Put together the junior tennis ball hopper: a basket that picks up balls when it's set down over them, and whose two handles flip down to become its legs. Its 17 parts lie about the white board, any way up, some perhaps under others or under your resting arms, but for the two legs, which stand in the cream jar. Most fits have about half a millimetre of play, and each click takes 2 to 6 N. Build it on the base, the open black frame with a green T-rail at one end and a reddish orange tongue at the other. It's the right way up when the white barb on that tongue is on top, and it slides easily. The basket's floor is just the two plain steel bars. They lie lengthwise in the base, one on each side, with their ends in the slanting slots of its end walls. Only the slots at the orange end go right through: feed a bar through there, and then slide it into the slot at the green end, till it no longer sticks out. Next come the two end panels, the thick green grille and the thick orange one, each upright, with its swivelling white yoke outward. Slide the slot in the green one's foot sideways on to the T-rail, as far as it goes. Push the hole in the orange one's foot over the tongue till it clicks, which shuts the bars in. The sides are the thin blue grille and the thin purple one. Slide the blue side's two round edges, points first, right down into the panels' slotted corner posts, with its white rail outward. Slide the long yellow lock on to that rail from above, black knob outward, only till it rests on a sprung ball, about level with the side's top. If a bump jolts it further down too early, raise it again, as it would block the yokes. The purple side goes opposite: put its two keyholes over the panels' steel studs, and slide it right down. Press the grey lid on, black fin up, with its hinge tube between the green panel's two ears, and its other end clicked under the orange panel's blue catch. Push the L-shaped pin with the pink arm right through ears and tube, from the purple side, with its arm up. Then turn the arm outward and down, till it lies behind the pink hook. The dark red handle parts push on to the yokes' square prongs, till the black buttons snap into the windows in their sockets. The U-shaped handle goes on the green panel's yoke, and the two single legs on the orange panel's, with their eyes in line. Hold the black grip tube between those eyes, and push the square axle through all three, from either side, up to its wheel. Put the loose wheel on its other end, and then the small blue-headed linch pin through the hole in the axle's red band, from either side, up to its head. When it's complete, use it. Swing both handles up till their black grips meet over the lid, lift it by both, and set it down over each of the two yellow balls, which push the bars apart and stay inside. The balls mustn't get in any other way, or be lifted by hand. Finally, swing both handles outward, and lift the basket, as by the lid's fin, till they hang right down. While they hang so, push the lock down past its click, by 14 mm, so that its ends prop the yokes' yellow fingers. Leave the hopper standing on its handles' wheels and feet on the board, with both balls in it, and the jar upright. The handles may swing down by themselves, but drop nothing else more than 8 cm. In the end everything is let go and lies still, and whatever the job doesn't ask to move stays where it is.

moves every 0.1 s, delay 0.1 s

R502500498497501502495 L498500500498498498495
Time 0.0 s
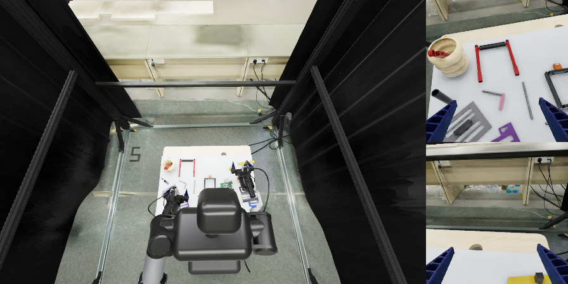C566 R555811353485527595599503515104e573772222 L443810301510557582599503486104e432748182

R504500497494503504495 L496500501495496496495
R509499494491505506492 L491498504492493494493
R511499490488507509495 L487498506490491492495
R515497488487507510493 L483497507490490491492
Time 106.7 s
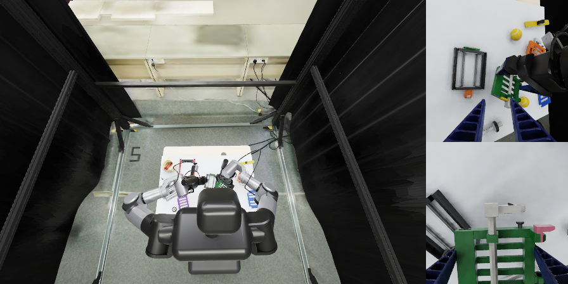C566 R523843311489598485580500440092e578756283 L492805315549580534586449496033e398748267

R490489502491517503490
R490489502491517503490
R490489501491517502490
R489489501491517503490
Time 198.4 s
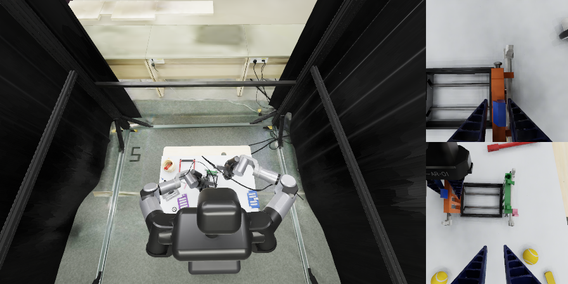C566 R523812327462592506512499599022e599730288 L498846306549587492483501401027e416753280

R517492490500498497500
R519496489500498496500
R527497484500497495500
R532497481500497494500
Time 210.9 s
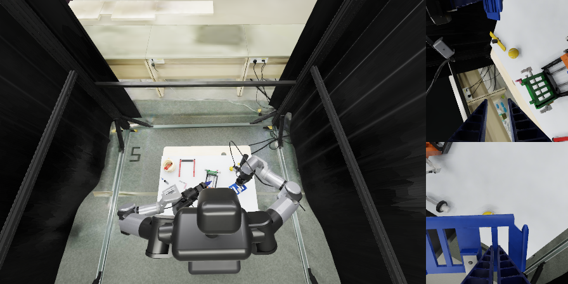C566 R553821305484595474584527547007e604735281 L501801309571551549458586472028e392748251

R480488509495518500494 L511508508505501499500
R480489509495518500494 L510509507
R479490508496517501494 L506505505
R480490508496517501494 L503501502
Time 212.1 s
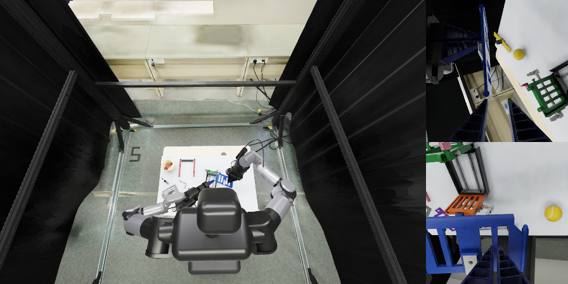C566 R531812312463589475591529470007e598739285 L505804312572547551458588478028e396754251

R484499505498510502495 L501499498
R486497505500507502494 L503498496
R490498503500503502494 L503498497
R494501502
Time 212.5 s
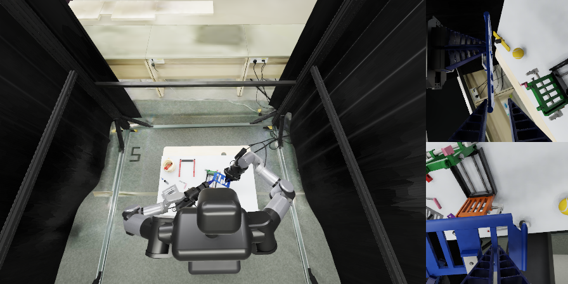C566 R526813313459588477586528457007e597741285 L504805312572547551458588478028e396753251

R494502502499502500494
R494501502
R494501502
R495501502500502500494
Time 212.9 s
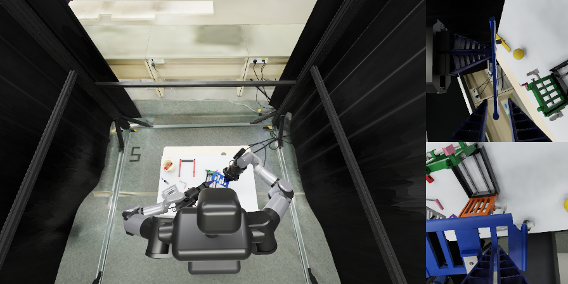C566 R524814313459588476585528455007e595742285 L505805312572547551458588478028e396754251

R497501501
hold
hold
hold
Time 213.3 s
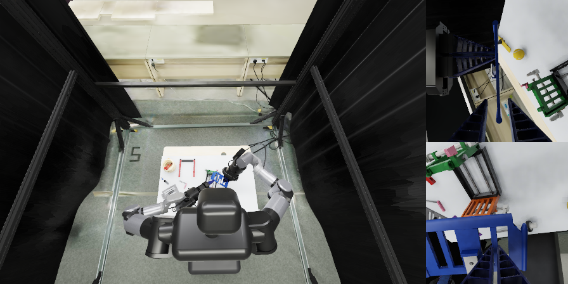C566 R523814313458588477584527453007e595742285 L505804312572547551458588478028e396754251

hold
L501501501
L503503502500499500500
L502503502
L502503502501499501500
L502504502501498501500
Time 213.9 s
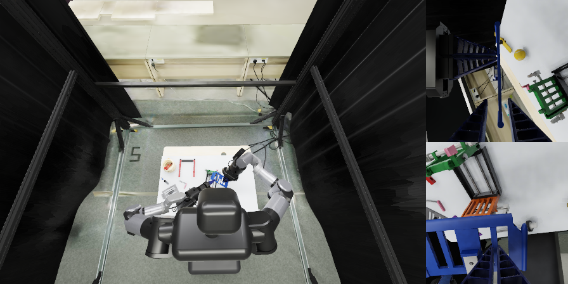C566 R523814313458588477584528453007e595742285 L506805312572547552459588478028e397755251

L503504501
L501504501
L501503502501499500500
L503504503
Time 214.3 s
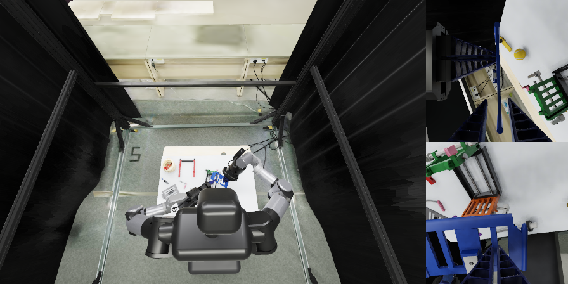C566 R523814313458588477584528453007e595742285 L508806313571547553459588477028e399757250

L503504503501499500500
L501502502
L501502502
L502503503
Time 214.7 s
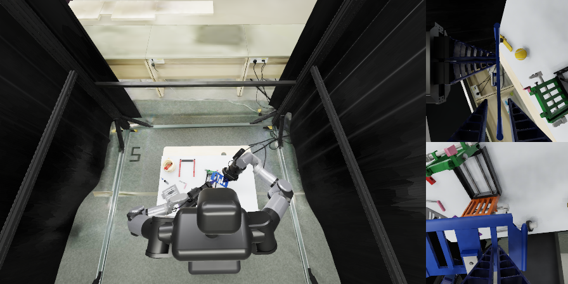C566 R523814313458588477584528453007e595742285 L509807313571546554459589478028e401759249

L503504504
L502503503
L502502503
L503503503
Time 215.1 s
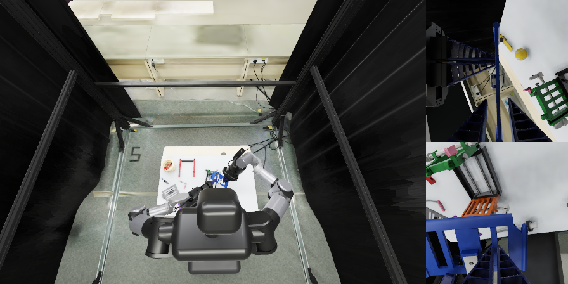C566 R523814313458588477584528453007e595742285 L510807314570546554459589478028e402760250

L503504503
L502503502
L502502503
L503503503
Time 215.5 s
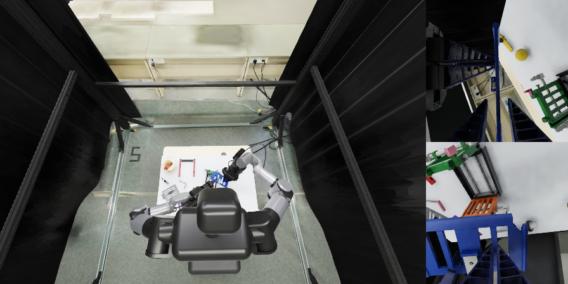C566 R523814313458588477584528453007e595742285 L511808315570546554459589478028e403761251

L503503503
L502502502
L502502502
L501502502
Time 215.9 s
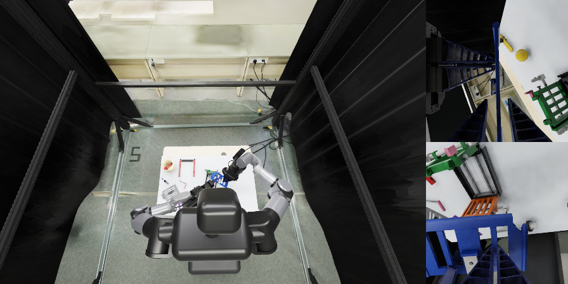C566 R523814313458588477584528453007e595742285 L512809316570546554459589478028e404761252

hold
hold
hold
L500500500500500500473
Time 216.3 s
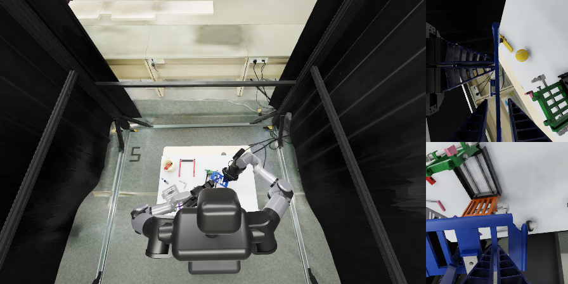C566 R523814313458588477584528453007e595742285 L512809317570546554459589478028e405761252

L500500500500500500473
L500500500500500500487
hold
hold
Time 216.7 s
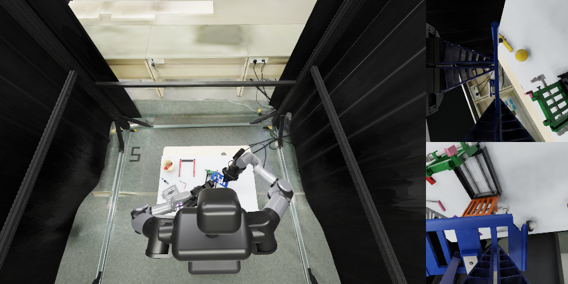C566 R523814313458588477584528453007e595742285 L512810317570546554459589478004e405761252

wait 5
R500500500500500500514
R500500500500500500509
R500500500500500500506
hold
hold
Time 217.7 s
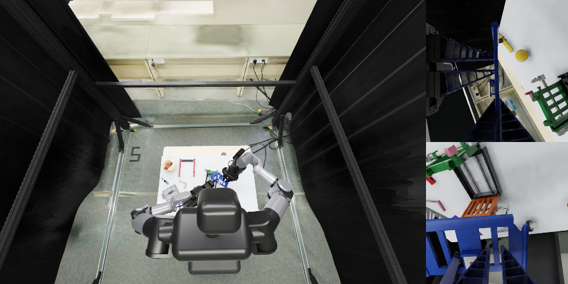C566 R523814313458588477584528453016e595742285 L513809317570546554459589478004e404761252

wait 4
R505489503 L495496497499498500497
R510479505 L490493494497497500497
R513474509 L487493493492494498497
R513474508 L487493494488491496497
R508484506 L489495495487489496497
